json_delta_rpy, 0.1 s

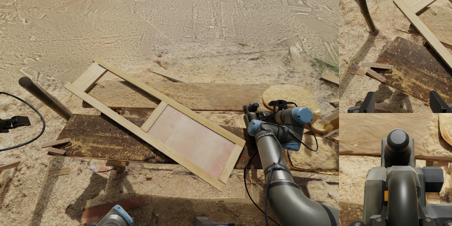R 627 -607 124, 35 0 -94, 1 -100 0, 34. L 459 533 471, 35 13 -93, 35 -94 0, 74. Camera 224 -39 1081, 43 0 -90, -1 -100 0

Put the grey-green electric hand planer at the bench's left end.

{"right": {"position": {"x": 3.5, "y": 1.9, "z": 3.0}, "grip": 0.00}, "left": {"grip": 0.85}}
